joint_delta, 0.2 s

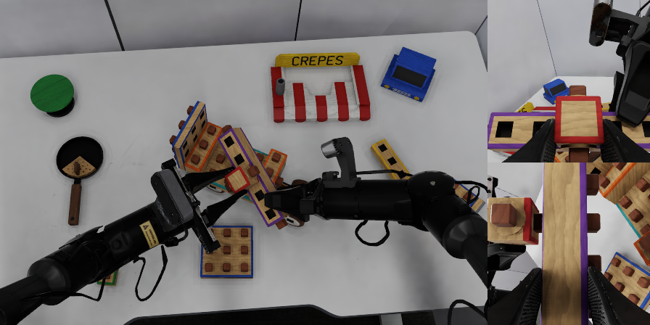R joints 7 88 -43 83 58 -65, 286 -82 204, 22 88 -41, 41 -47 -78, 31. L joints -33 92 -39 40 -49 -12, 300 -13 233, 46 -88 -12, -88 -44 -19, 31. Camera 24 -13 940, 40 -2 -92, -6 -100 0

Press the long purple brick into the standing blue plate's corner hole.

R500500500500500500469 L499507497499496506469
